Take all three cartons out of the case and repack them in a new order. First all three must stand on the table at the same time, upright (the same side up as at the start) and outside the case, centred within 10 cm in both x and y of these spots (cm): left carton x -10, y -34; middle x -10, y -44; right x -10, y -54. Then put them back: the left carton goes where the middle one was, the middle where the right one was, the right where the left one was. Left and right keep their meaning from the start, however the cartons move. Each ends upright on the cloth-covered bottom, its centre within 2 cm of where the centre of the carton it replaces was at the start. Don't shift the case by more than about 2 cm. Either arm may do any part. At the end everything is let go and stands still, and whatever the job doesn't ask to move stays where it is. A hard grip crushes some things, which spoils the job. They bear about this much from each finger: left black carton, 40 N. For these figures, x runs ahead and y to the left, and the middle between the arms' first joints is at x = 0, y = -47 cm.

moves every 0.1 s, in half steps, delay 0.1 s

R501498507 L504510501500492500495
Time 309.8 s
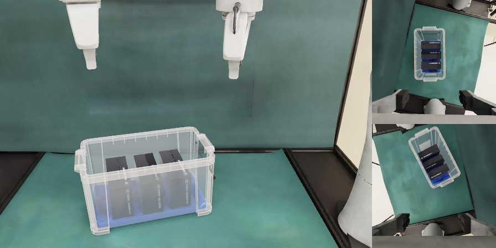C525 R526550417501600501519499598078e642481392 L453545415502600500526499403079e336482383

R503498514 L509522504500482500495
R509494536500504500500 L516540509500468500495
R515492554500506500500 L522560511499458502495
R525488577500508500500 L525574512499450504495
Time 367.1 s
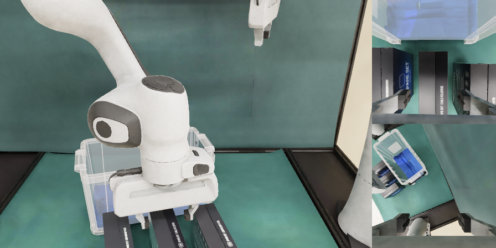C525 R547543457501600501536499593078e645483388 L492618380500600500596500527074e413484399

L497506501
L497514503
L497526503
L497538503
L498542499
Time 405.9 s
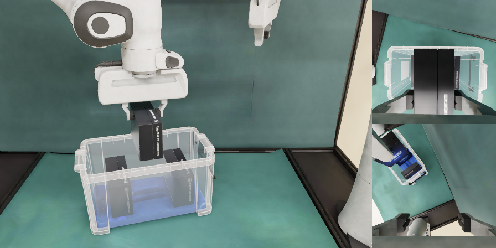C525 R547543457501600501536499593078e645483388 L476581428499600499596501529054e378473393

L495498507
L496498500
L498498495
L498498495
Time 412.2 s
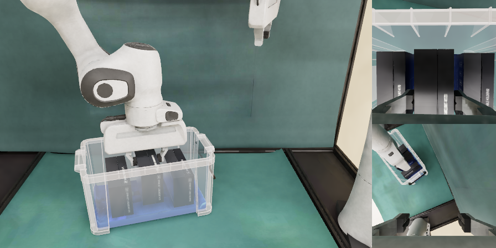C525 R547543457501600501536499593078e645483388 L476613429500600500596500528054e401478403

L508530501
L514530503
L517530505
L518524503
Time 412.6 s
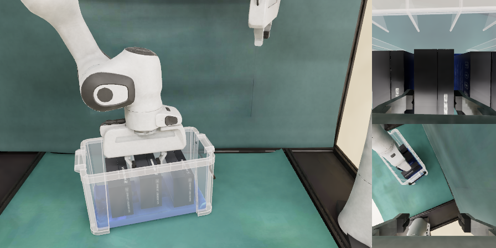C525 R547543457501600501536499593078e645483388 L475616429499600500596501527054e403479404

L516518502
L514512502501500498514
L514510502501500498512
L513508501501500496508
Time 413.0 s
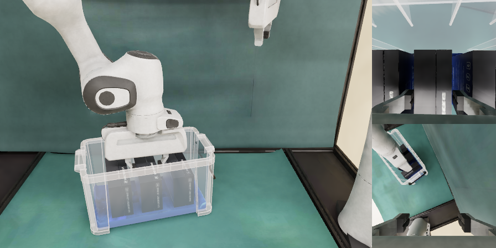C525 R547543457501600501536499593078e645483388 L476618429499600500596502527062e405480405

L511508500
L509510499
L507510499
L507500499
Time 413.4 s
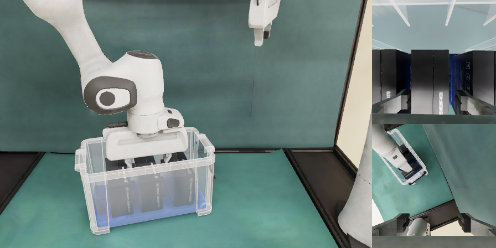C525 R547543457501600501536499593078e645483388 L477618430500600500596500527067e405480405

L505488498
L504478500
L503468499
L501460498
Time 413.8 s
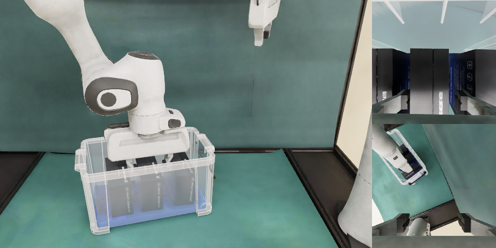C525 R547543457501600501536499593078e645483388 L478618430501600500596499527067e405481405

L496454499
L493434495
L490418494
L488388487
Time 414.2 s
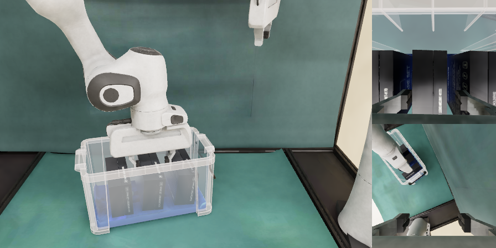C525 R547543457501600501536499593078e645483388 L479615430500600501596499527067e403480404

L486364481
L488350471497498501511
L487346462497498501511
L487362458496498500508
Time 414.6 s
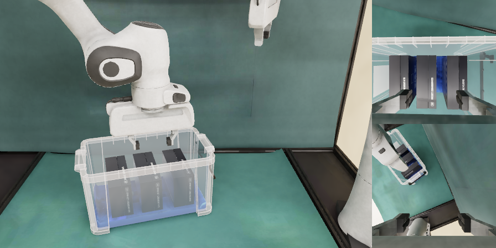C525 R547543457501600501536499593078e645483388 L480599430500600502596500527073e393476400

L487382456
L486412460494498500500
L486434466494498500500
L483458472493498501500
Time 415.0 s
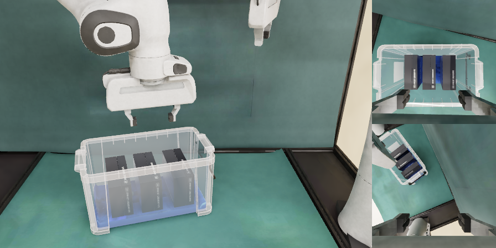C525 R547543457501600501536499593078e645483388 L481583427500600503596499527077e382473395

L484474476493498501500
L483482478493498501500
L485484479493498501500
L485484479493498501500
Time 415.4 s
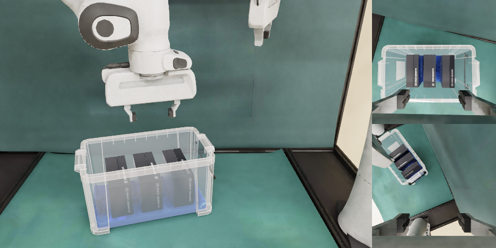C525 R547543457501600501536499593078e645483388 L481581426500600503596499527077e381473394

L485484479493500501500
L486484481494500500500
L487486488
L489492496
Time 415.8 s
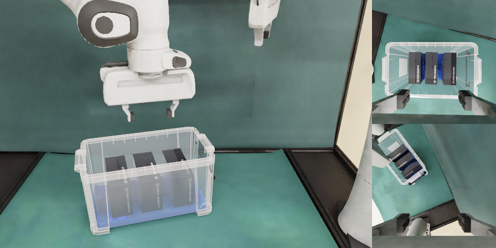C525 R547543457501600501536499593078e645483388 L480580424499600501596501528077e380473393

L491498501
L492506503
L494508504
L496506505
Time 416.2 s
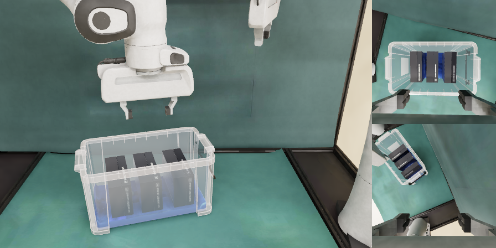C525 R547543457501600501536499593078e645483388 L479578423499600500596501527077e378473392

L500504506
L502502505
L502500505
L503500503
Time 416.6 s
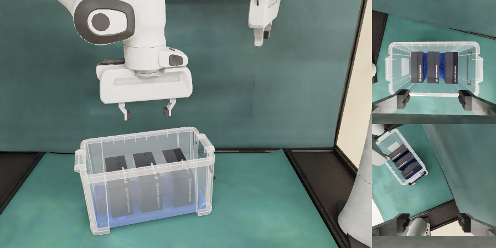C525 R547543457501600501536499593078e645483388 L479579423499600500596501527077e378473392

hold
hold
hold
hold
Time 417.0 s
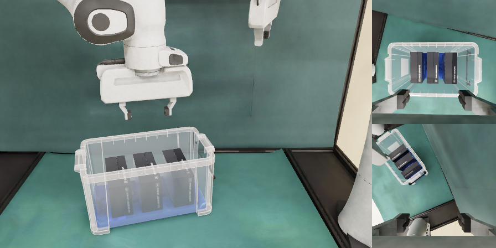C525 R547543457501600501536499593078e645483388 L479579424500600500596500527077e378473392

hold
hold
hold
hold
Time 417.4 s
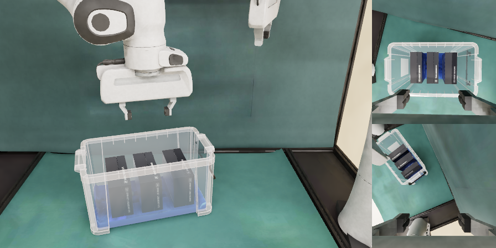C525 R547543457501600501536499593078e645483388 L479579424500600500596500527077e378473392

hold
hold
hold
hold
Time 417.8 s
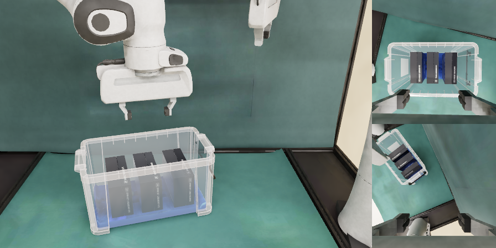C525 R547543457501600501536499593078e645483388 L479579424500600500596500527077e378473392

hold
hold
hold
hold
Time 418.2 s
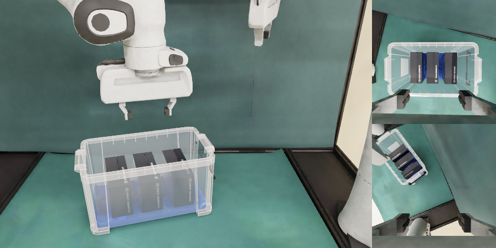C525 R547543457501600501536499593078e645483388 L479579424500600500596500527077e378473392

done
